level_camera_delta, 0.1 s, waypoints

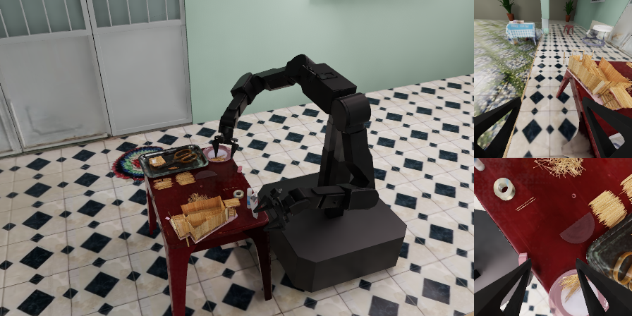R -63 1142 1686, -15 90 -42, -96 -2 28, 72. L 90 1094 1191, -88 36 -30, -33 -3 94, 99. Camera 1223, 0 56 83, 100 0 0

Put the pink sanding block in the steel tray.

R549506495504490498501 L500500500500500500500
